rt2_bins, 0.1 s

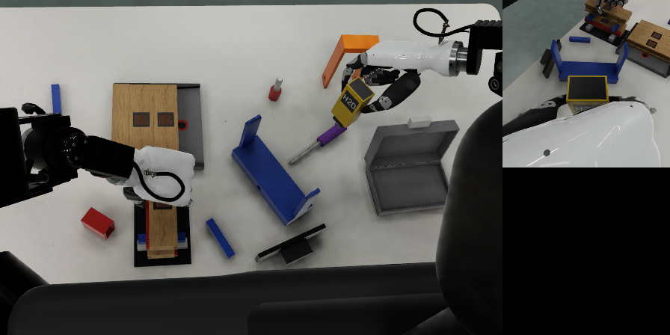R 430 -123 173, -45 62 -65, 81 59 0, 40, tips -36 116 223, -29 171 204, -40 120 159, -60 125 150, -80 130 142. L 287 198 78, -13 8 -99, 2 -100 -8, 44, tips 36 114 225, 30 175 207, 41 123 159, 61 128 151, 82 134 144. Camera 5 181 879, 39 -16 -91, -6 -99 14

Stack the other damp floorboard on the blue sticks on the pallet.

0 128 128 128 128 128 128 255 128 128 128 128 128 128 128 128 128 128 128 128 128 128 128 129 127 129 128 127 127 255 128 128 128 128 128 128 128 128 128 128 128 128 128 128 128
